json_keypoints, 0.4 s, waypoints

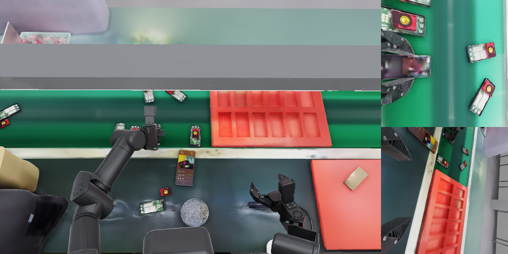R 369 -325 190, 78 23 -59, 27 -96 -2, 108. L 633 127 8, 47 -1 -88, -1 -100 0, 51. Camera 67 -26 1334, 41 -1 -91, 0 -100 1
{"right": {"points": [275.5, -352.6, 260.9, 351.5, -263.4, 191.9, 385.8, -386.7, 189.1]}, "left": {"points": [576.9, 128.3, 113.8, 632.8, 92.0, 7.9, 633.3, 163.0, 7.6]}}

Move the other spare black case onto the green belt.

{"left": {"points": [576.8, 128.5, 113.8, 633.9, 85.7, 8.2, 633.2, 171.7, 8.0]}}
